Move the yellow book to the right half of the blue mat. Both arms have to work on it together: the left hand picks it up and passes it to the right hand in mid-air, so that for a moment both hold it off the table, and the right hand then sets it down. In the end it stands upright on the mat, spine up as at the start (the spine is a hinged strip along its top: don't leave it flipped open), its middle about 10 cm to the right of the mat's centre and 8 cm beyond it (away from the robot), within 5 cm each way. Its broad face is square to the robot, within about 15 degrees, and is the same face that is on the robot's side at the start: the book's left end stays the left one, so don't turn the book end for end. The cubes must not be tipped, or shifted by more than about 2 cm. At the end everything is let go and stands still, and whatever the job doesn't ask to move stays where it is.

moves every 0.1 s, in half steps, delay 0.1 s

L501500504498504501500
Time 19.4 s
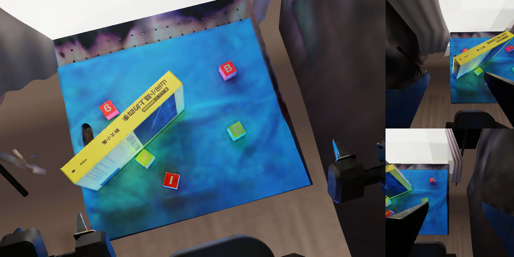C577 R567647286480566573596499527087 L448648252479566572597503525086

L501502511493510504500
L503502521485520509500
L502504532479528511500
L502510540474540514500
L501516546469548515500
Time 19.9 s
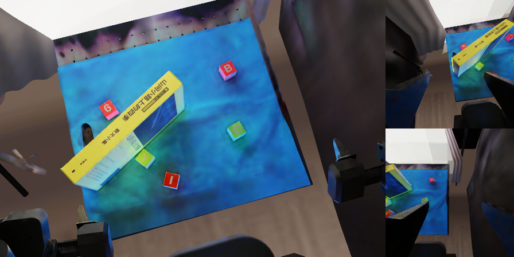C577 R567647286480566573596499527086 L448649257486574566599511509086

L502520548470554513500
L502526548471556509500
L503534544476556506500
L502536542479556503500
L501536535484552500500
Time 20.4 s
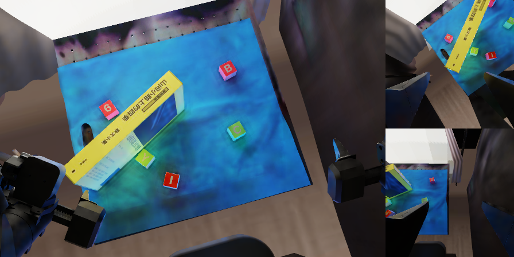C577 R567647286480566573596499527086 L448656268507588548590514460086

L503534530486546499500
L501528521490536498500
L502522515495528497500
L502514509499518498500
L500508506499512498500
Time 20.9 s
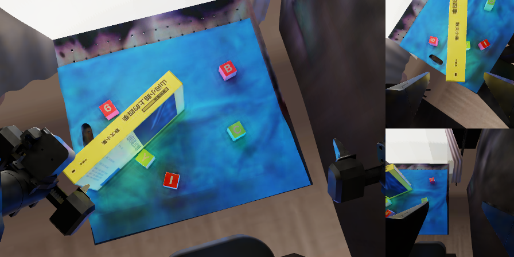C577 R567647286480566573596499527086 L448663274524591534572507431086

L501504504500506500500
hold
hold
hold
hold
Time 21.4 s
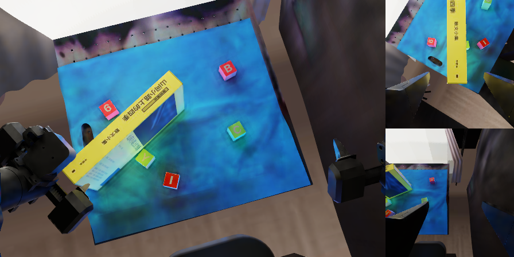C577 R567647286480566573596499527086 L448664274526591533570506428086

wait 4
L506518501498500501500
L513536507495500503500
L519558515
L520568519497498503500
L516562518497498503487
L512550517500500502487
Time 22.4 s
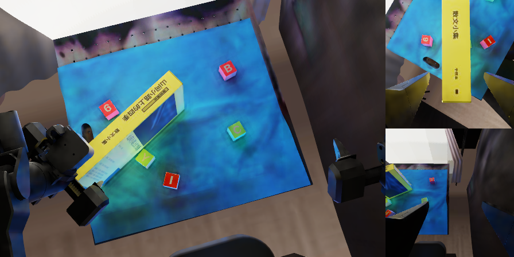C577 R567647286480566573596499527086 L452676277524592530569506428081

L507532512500500500484
L506522508498500500490
L506508501500500500482
L503504497500500500493
L503500497500500500493
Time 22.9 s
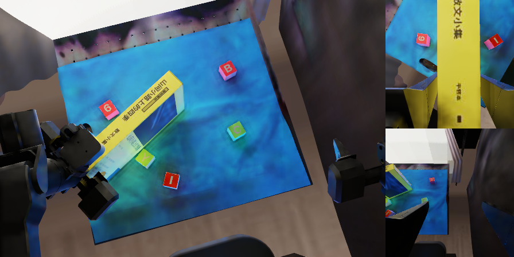C577 R567647286480566573596499527086 L453682278523593529569506428047

L505500497500500500505
L502500499500500500460
L502500499500500500460
L502500500500500500465
L500502500500500500466
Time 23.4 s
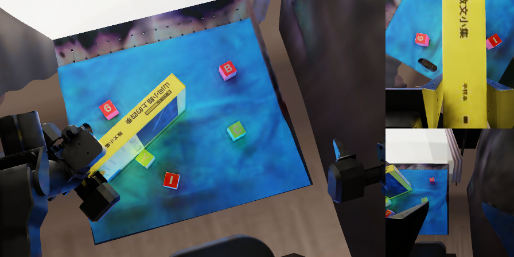C577 R567647286480566573596499527086 L454682278523593529570506428035

L500500500500500500466
hold
L500492500
L500482500
L500462500
L500448502
L500456502
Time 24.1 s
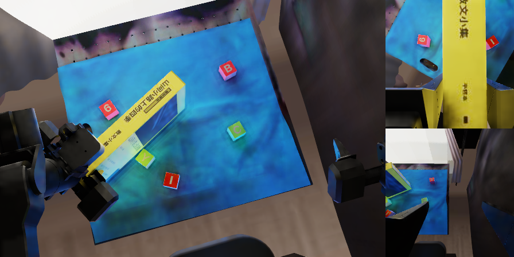C577 R567647286480566573596499527086 L454678278523593529570505428035

L500470500
L500486500
L500494500
hold
hold
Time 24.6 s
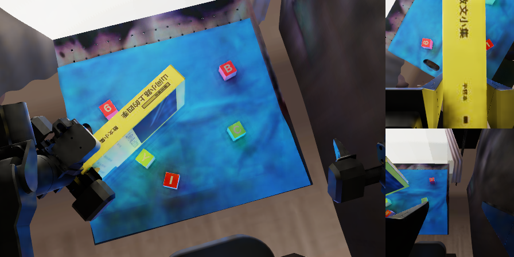C577 R567647286480566573596499527086 L454673278523593529570505428035

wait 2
R497500503497502505500 L503496503502502500490
R492498506494506509500 L507490506503504503490
R484496515486512521500 L515484512505508503490
R477496519480516530500 L522480518507512506490
R468500527471526542500 L531486524509516506490
R461500533465532549500 L538492528510520509490
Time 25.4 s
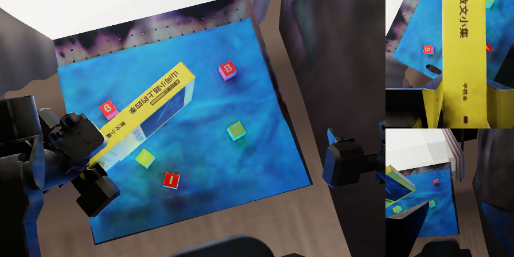C577 R564647289476570567597518516086 L457670281522592531565510425035

R456504536458538551500 L547496533514522510490
R452506535454540552500 L551496536516524510490
R452512533450544549500 L555498535516524510490
R452514533448546549500 L558498533516526510490
R455520532448548545500 L560500532516524510490
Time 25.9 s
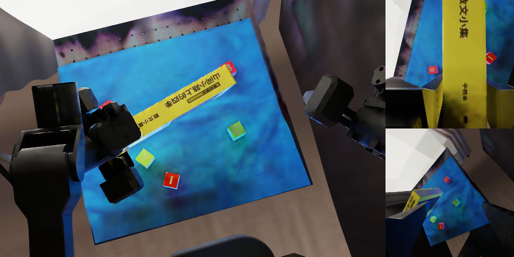C577 R552648298465580549578553468086 L469669289522590538547524415035

R454522528446548542500 L559502529516524510490
R459524525450546535500 L552506523515520508490
R464524520453542529500 L548506520513518507490
R473520516464534522500 L535508515511514505490
R477518511469528517500 L526510511509510504490
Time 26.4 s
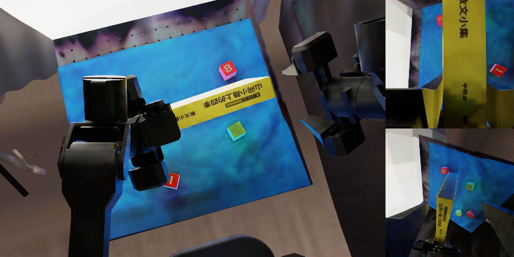C577 R543654305457585531542549424086 L482671295523587544530536412035

R486510507481518512500 L515510506505506503490
R491506504488512507500 L507506504
R496504501495504503500
hold
hold
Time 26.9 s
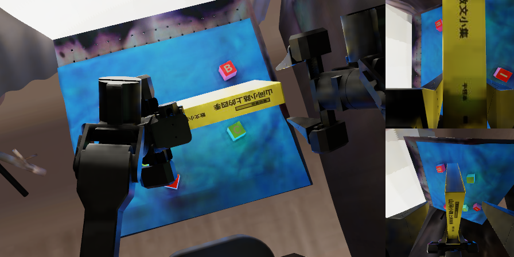C577 R539657306454585524525539411086 L486673297524586546524541412035

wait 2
R488516505500500502500
R477534509499498504500
R466552514
R460560519501498504500
R463556517501498504488
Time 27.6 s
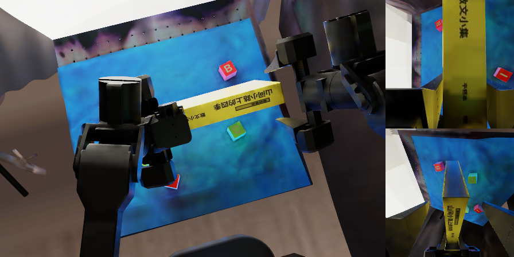C577 R534665308452585523526539412086 L486673297523586546524541412035

R470548513500498502488
R481530510500498502482
R488518505500500502487
R495506503502500500460
R498502501500500500460
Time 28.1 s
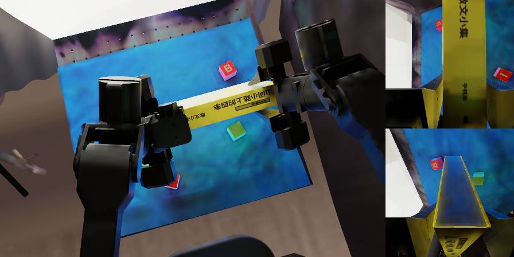C577 R529674310450584522526539412048 L486673297523586546524541412035

R498498500500500500460
R498498500500500500467
R500498500500500500467
R498498500502498500467
hold
hold
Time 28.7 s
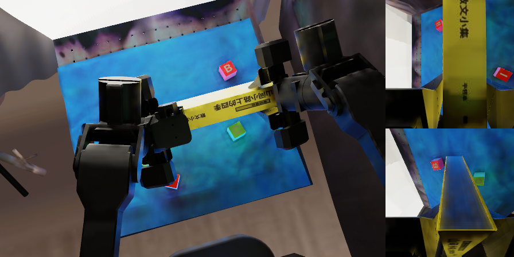C577 R529674311450584523525539412035 L486673297524586546524541412035

hold
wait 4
L500500500500500500516
L502500499500502500516
L500500500500500500516
hold
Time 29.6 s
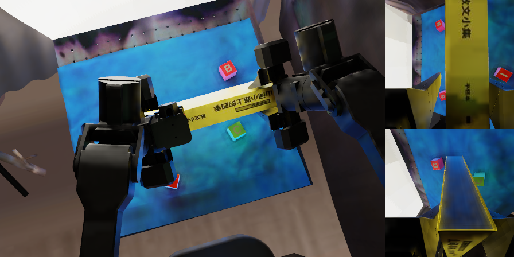C577 R528674311450584523526540412035 L486673297524585546524541412050

hold
hold
hold
hold
L494484492500500500536
L490468483500500500536
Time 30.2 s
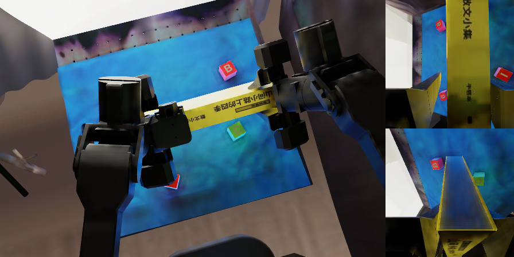C577 R528674310450584523526539412035 L486672297524585546524541412057

L481442468500500500522
L477430459
R506498508498504500490 L460436461502496499500
R515498516496508499490 L447452466502490499500
R521508530494514499490 L432476477502486500500
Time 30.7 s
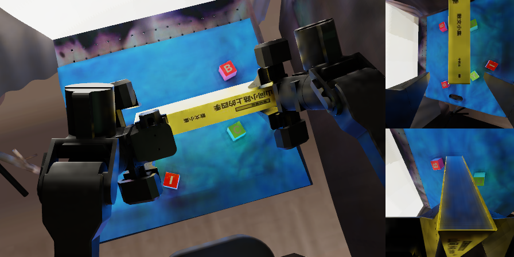C577 R529674311451584523525539411035 L479658289523585548526542413086

R527520540490516498490 L423490485504482501500
R522532536490512498490 L423498485504482501500
R516536527490508498490 L424500483504482501500
R507532514492504498490 L440498485504486501500
R502526507494502499490 L452502488502488500500
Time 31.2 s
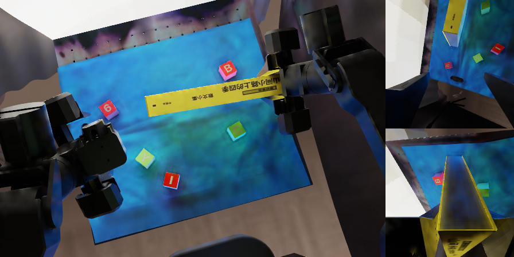C577 R534680319454586521517532407035 L462655285516584553538544419086

R499518504 L473500491502494500500
R500512502 L487500495
R500506500
hold
hold
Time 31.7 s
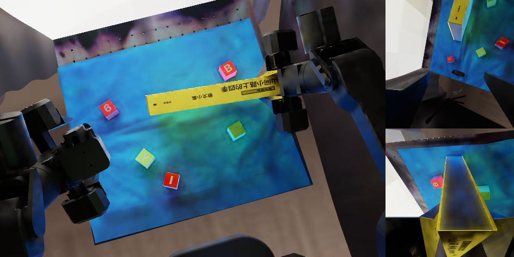C577 R534683319455587520517530406035 L456655283513583555542546421086

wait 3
R500502500498500500514
R500500502500500500513
R500500500500500500512
hold
hold
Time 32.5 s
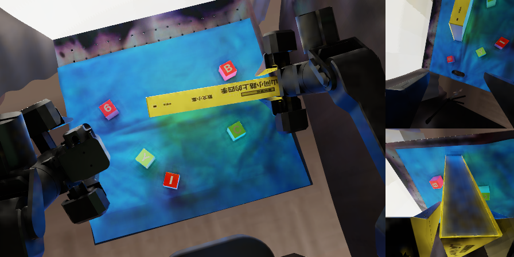C577 R534684319455587519517529406045 L456655283513583555542546421086

hold
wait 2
R500482506504500501508
R500464508508500502508
R498456516514500501507
R497460520516500502500
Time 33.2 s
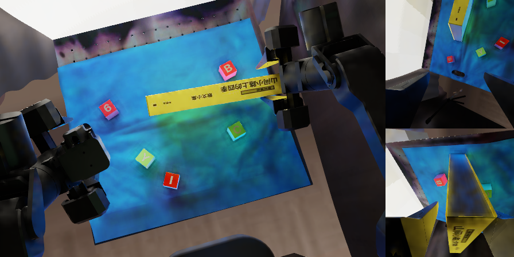C577 R534680320454586521516532407056 L456655283513583555542546421086

R495478528516500502506
R494492533514500503505
R495502530512500503506
R494506523510500501500
R496506516508500502500
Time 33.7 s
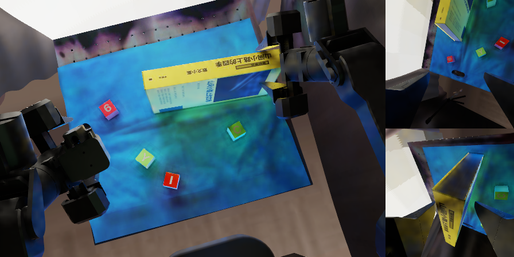C577 R533676328453582533515544411063 L456655283513583555542546421086

R496504509
R499502506
hold
hold
hold
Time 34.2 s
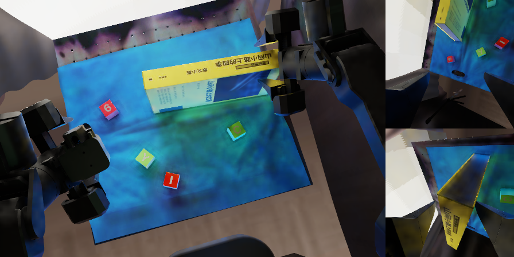C577 R532677330452581535515546413065 L456655283513583555542546421086

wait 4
R501498496502500499522
R501498494502498499522
R514478487504498501510
R527456484506500501500
R537444476508500502500
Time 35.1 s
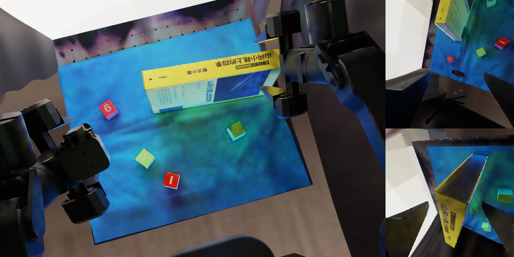C577 R533676328452580535516547413087 L456655283513583555542546421086

R537442474508500502500
R540448473510502502500
R540450473512504503500
R538458472512506503500
R537464474510508502500
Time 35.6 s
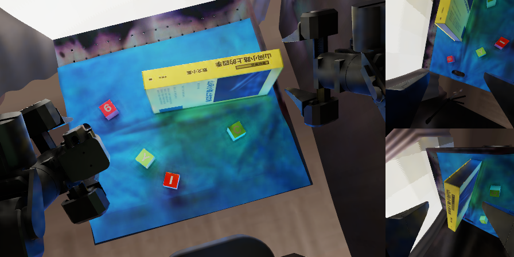C577 R543661322451576543513555417087 L456655283513583555542546421086

R526474480508504502500
R516484487506502500500
R506492493
hold
hold
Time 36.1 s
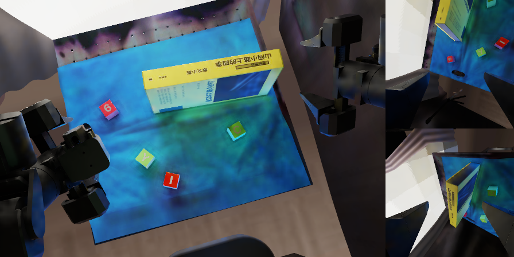C577 R548656318451573548510559420087 L456655283513583555542546421086

hold
hold
hold
hold
hold
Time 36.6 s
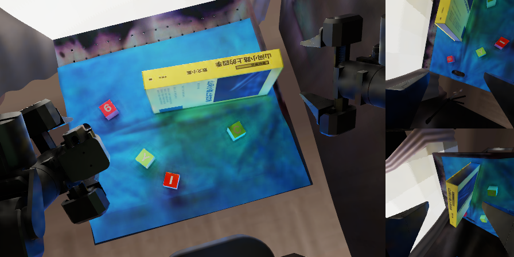C577 R548656318451573548510559420087 L456655283513583555542546421086

hold
hold
hold
hold
hold
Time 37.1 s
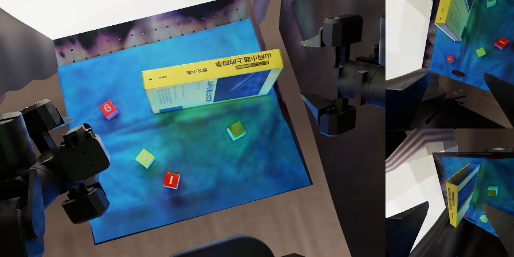C577 R548656318451573548510559420087 L456655283513583555542546421086

hold
hold
hold
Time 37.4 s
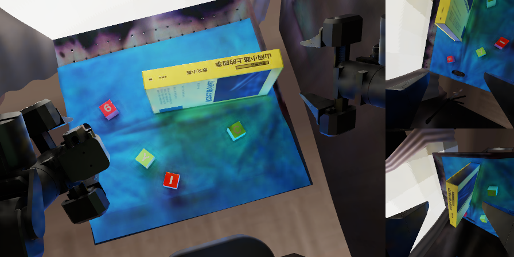C577 R548656318451573548510559420087 L456655283513583555542546421086

hold
hold
hold
hold
hold
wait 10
done
